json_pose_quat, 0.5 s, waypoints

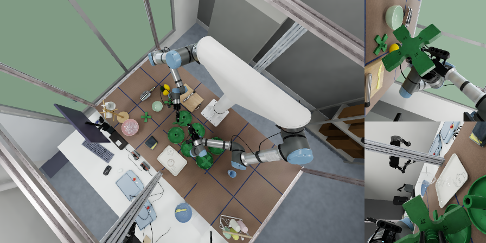R 416 -235 273, 66 69 -31, -11 -31 -94, 24. L 374 -121 341, -41 -91 -8, 25 -20 95, 88. Camera 554 -51 1503, -13 -12 -98, -67 74 0
{"right": {"position": [0.416, -0.235, 0.273], "rotation": [0.530, -0.769, 0.249, -0.257], "gripper": 0.024}, "left": {"position": [0.374, -0.121, 0.341], "rotation": [0.633, 0.733, -0.039, -0.246], "gripper": 0.088}}

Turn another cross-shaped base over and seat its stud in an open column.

{"right": {"position": [0.367, -0.235, 0.321], "rotation": [0.510, -0.720, 0.007, -0.470], "gripper": 0.000}}
